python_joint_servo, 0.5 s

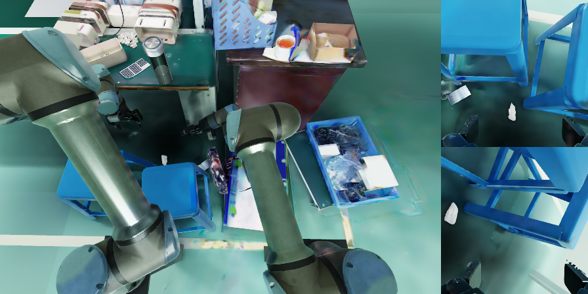R joints 104 -3 67 -163 -34 -10, 607 210 492, -12 83 -55, -43 46 78, 87. L joints -63 -137 -100 -44 93 18, 561 455 637, -21 -4 -98, -17 99 0, 88. Camera 71 7 1531, 40 1 -91, 1 -100 -1
right.servo_j([1.812, -0.054, 1.174, -2.850, -0.596, -0.173])
right.gripper.move(0.087)
left.servo_j([-1.095, -2.393, -1.753, -0.773, 1.627, 0.306])
left.gripper.move(0.088)

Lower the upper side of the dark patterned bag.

left.servo_j([-1.117, -2.110, -1.806, -0.924, 1.601, 0.286])
